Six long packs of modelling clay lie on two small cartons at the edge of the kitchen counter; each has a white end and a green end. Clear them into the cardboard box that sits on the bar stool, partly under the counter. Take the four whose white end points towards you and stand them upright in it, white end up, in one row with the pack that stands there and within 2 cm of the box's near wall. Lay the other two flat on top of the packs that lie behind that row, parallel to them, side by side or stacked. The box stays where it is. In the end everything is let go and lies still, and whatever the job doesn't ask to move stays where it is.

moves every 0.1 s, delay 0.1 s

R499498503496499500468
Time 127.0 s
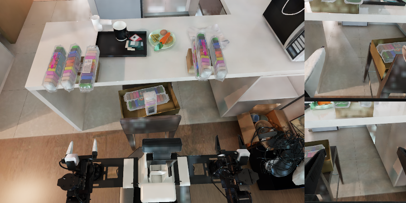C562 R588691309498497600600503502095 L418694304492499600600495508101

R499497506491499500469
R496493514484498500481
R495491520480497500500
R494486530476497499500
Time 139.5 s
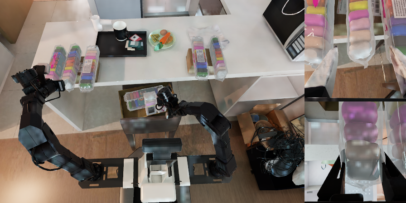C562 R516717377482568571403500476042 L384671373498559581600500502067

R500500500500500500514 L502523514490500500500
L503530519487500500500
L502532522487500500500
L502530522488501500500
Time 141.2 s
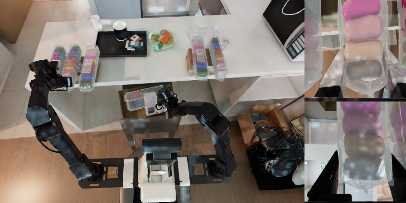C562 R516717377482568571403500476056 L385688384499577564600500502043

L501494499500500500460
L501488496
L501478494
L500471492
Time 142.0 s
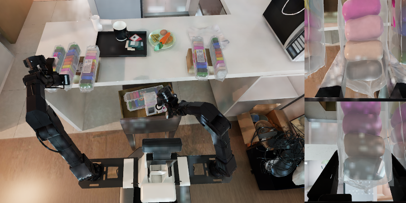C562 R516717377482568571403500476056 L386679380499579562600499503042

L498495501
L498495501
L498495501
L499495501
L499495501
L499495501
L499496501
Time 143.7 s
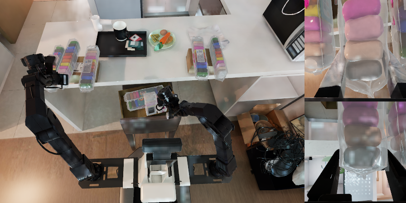C562 R517712374482568571403500476056 L387671378489575566598520493044

R503480485501499501500 L521468486502515525490
R505475481501500503500 L526473486499518526490
R508471476500502504500 L529478486498519527490
R516465476498509510500 L531483486496520526490
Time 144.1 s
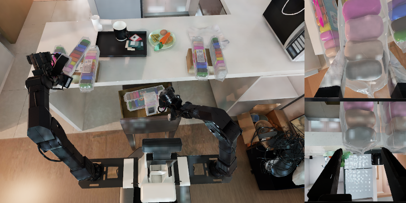C562 R519704368481567572403497477056 L395661373479570569578554469044

R521460478498514516500 L532486486495521526490
R526465488498519520500 L532490488494521526490
R528472497497522522500 L532493489493520526490
R529481504496524522500 L533498491492521526490
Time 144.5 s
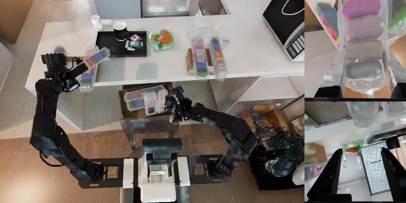C562 R529691363482566573406466508056 L409656368474567570533574441044

R528485506496524522500 L535500492492522526490
R526486508497524522500 L536503494492522525490
R526485509498524522500 L538505495491522525490
R524487509498524523500 L540508497491522525490
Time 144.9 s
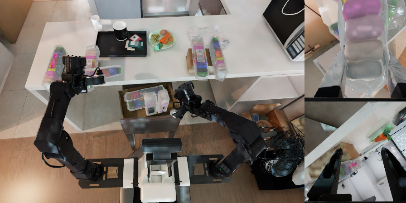C562 R538687366486565574427443537056 L421656366472566570490571430044

R525489508498524523500 L542511499491522525490
R523489508498524523500 L544516502491522525490
R523489509498524523500 L546521504491522525490
R521490509499523523500 L548526505491522524490
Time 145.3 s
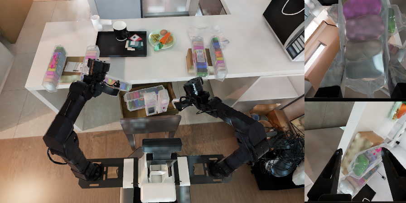C562 R548683370491565576473425561056 L440662367473564572441547435043

R521491509499523523500 L549528506491522524490
R519491508500523523500 L549532505492521524490
R519491509500523524500 L549535504493520523490
R517491509500522524500 L545538502493518520490
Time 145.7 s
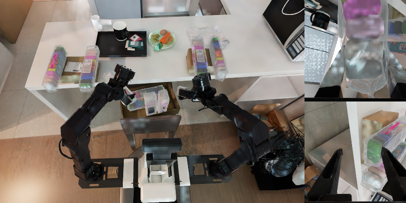C562 R555681374494564577521426563056 L459672369475564573413518454043

R517491509500522524500 L540538501494516517490
R515491510501522524500 L533538500496513514490
R515492510501522524500 L529538499497511511490
R514492511501521524500 L523538498497508508490
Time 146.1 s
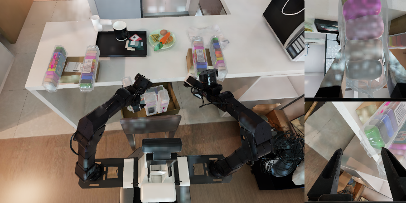C562 R560676377496561579565441549056 L472686370479564574404502471043

R513493513501521524500 L519538497498506506490
R513493514501521524500 L510538497498503504490
R512493514501521524500 L503538497499501503490
R512493514502520524500 L499535496
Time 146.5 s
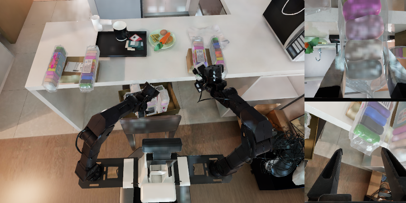C562 R565673382499559580593470524056 L477699369482564575403500476044

R511494515502519523500 L498533496
R511495513502515519500 L499530495
R509496511502512515500 L499528495
R506498507501509510500 L499525496
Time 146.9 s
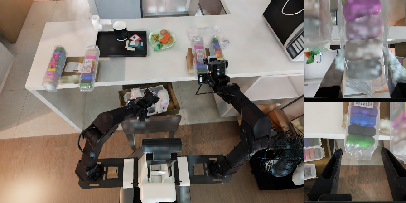C562 R568671387500558582600496503056 L477710368482564575403499477044

R504498505501506506500 L498524496500499501490
R502500503500503503500 L498522497
R502501502 L498522497
R501501501 L499517499501499501490
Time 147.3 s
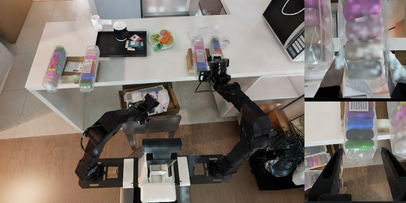C562 R569670388500557582600500500056 L478716367482564575403500476044

L499513500
L498508500
L498504499
L498504499
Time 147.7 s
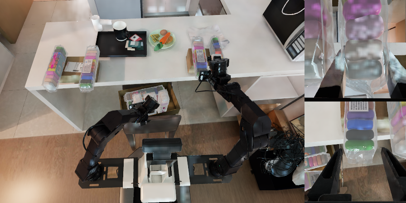C562 R569670388500557582600500500056 L478718368482563575403501476043

L498504499
L498504499
L498503499
L498502499
L498502499
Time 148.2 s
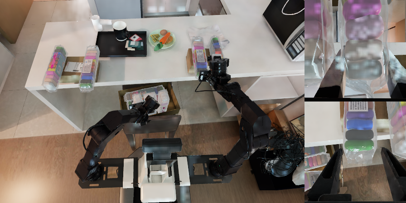C562 R569671388501557582600500499056 L478718368482563576403501476044

L498502499
L498502499
hold
hold
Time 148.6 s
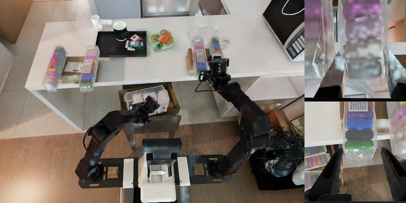C562 R569671388501557582600500499056 L478718367482563576403501476044

R501501500500499500530 L499500500500500500515
R502502499499499500530 L499500500500500500515
R502507502497500501517 L499501500500500500512
R501512506495499501500
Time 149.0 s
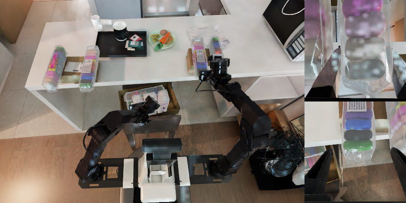C562 R570672388500559581600500499085 L478719367481562576403500476057

R501523514492499500500
R501530519489500500500
R500533521488500500500
R500532521489499500500
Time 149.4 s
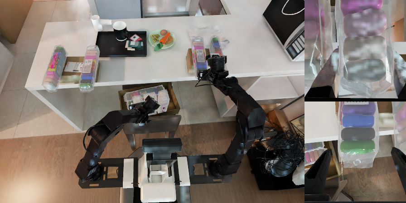C562 R570681394501568573600500499085 L478719368481562576403500475057

R500523516492499500500
R500516511494500500500
R499508506
R499502503
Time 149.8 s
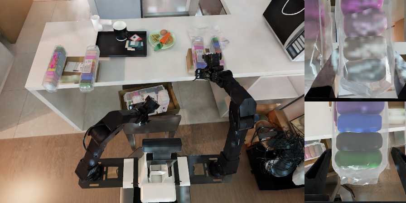C562 R570687398501574567600500499085 L478719368481562576403501475057

hold
hold
hold
R499500500500499501460
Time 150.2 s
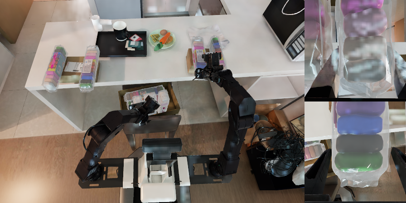C562 R570687399500574567600500499078 L478719368481562576403501476057

R500501501500499501460
R500501501500499500460
R500502501500500500460
R500502500499500500460
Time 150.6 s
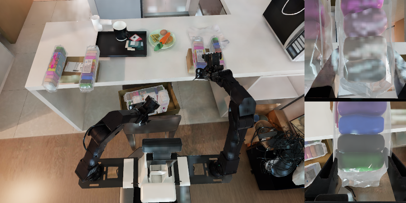C562 R570688399500574567600501500059 L478719368481562576403501476057

R500502501499500500460
R500495499500500500460
R500489497500500500460
R501478493
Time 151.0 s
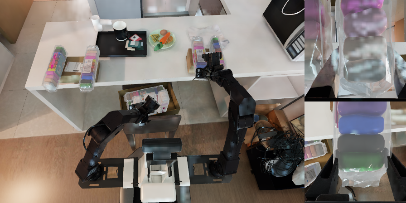C562 R570686398500576565600500500059 L478719368481562576403501476057

R501471492
R500472494
R499473498504500501490
R499481500504500501490
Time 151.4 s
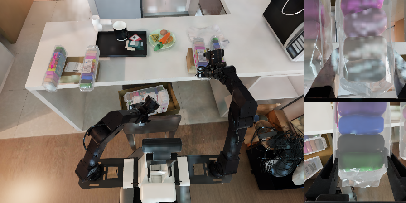C562 R571681395500578563600500500059 L478719368481562576403501476057

R499486502504499501490
R499490502504500501490
R500490502504500500490
R499490502504500500490
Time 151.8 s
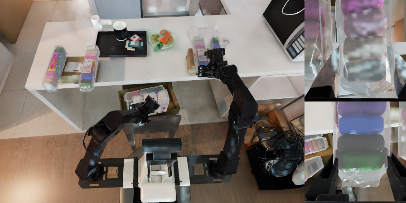C562 R570681395499577563600500500059 L478719368481562576403501476057

R499489501504500500490
R500490501503500500490
R500494501
R500497501
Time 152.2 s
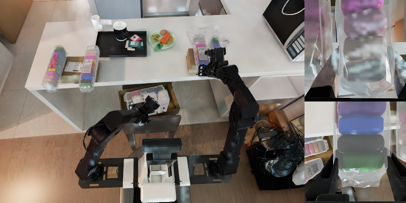C562 R570678395499575566600501500059 L478719368481562576403501476057

hold
hold
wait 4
R499498491499496500490 L502493495
R499496481498493499490 L503487491
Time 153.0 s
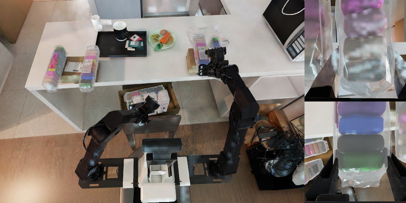C562 R570678395499576566600500502059 L477719367481563575403500475057

R497493466498487498490 L505481487
R498491457498482497490 L507476486502501499500
R497492451498479497490 L506476482502501498500
R498493450498479497490 L506476479
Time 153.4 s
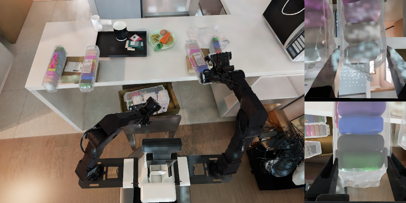C562 R569675378485578560595495530059 L479711360481563576403501475057

R499499451498479497490 L502474474499499495500
R500504453498480497490 L500472470498498491500
R503511457496484497490 L489471475498493484500
R504515461495488497490 L481472482498488480500
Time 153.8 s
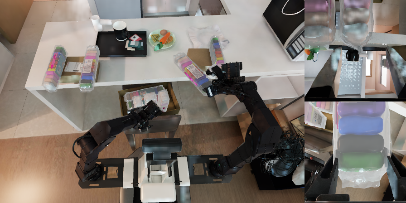C562 R569677363475581553584492553059 L479703351486567573405513470057

R508524463492490496490 L470475492499481477500
R511531462490490494490 L465479498500478475500
R513537469488493494490 L463482503500476475500
R513540476488495494490 L463484504500476476500
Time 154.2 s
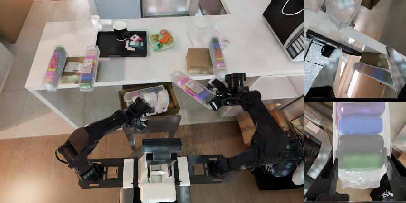C562 R574687350476588541575491565059 L467695349489572569428542444057

R511543489490495493490 L464485506502476476500
R509546498491494493490 L464486507502475475500
R505546511493494495490 L466487508503475475500
R502546517495494495490 L466486509504475475500
